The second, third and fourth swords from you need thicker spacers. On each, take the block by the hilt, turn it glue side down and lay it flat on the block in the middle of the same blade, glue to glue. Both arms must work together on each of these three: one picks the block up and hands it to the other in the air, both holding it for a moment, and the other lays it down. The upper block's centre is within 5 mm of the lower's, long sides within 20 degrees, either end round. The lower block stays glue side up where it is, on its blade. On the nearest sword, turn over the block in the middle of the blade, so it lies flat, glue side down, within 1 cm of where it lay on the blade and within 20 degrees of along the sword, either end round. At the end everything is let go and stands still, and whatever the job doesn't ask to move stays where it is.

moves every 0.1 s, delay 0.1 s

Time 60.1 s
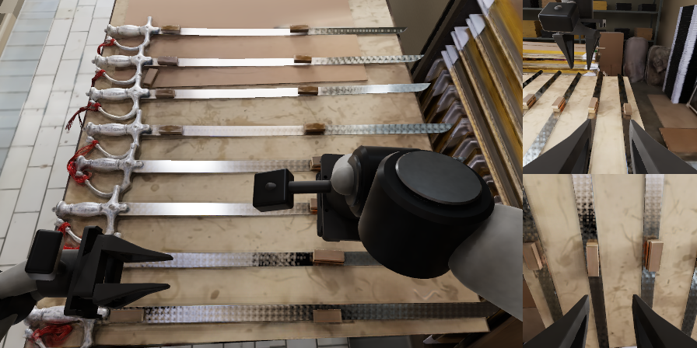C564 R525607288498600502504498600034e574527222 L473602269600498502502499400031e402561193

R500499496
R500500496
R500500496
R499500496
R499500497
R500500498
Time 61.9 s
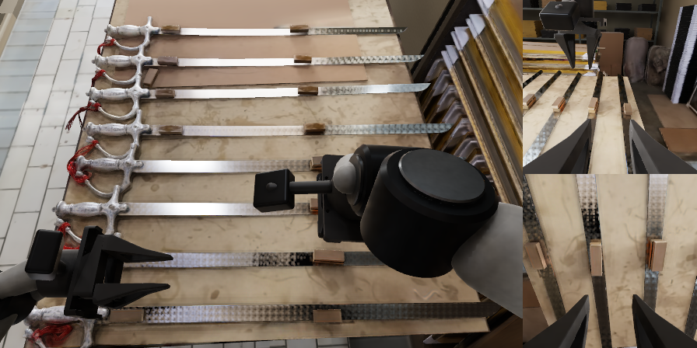C564 R525607287498600500505500600034e574527222 L473602269600498502502499400031e402561193

done
